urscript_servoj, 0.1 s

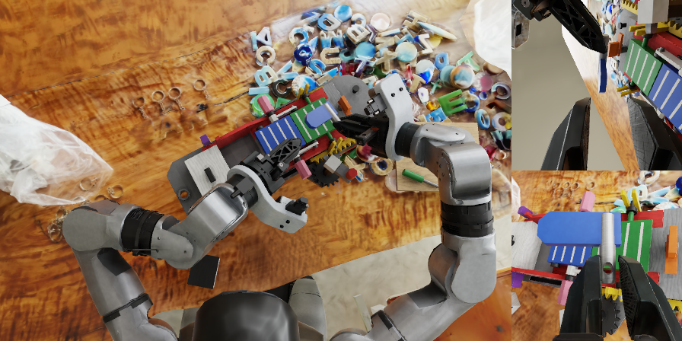R joints -99 -71 55 30 84 72 42, 356 -129 168, 40 70 -58, 60 -68 -41, 12. L joints -103 50 -56 -39 3 55 -52, 297 -51 205, 67 -61 -42, -26 34 -90, 25. Camera 117 -2 846, 23 1 -97, 4 -100 0
servoj([-1.7329, -1.2357, 0.9680, 0.5179, 1.4747, 1.2585, 0.7394]) # right
rq_move(218) # right
servoj([-1.8013, 0.8727, -0.9830, -0.6721, 0.0510, 0.9592, -0.9086]) # left
rq_move(178) # left

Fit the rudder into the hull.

servoj([-1.7416, -1.2307, 0.9614, 0.5117, 1.4831, 1.2618, 0.7340]) # right
rq_move(255) # right
servoj([-1.8557, 0.8355, -1.0553, -0.6964, 0.1117, 1.0728, -0.8969]) # left
rq_move(180) # left
